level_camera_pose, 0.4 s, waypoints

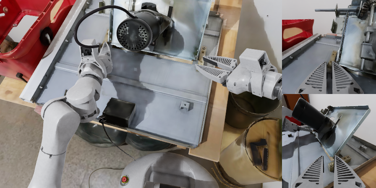R 154 623 408, -65 42 63, 69 0 72, 32. L -205 644 523, -4 45 89, 100 0 4, 15. Camera 827, -8 90 44, 100 9 0
R539656352435542563569500572032 L449661381496545589600500504015

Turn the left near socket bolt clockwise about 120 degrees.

R539656352435542563569500572034 L449661381495545589600500506007
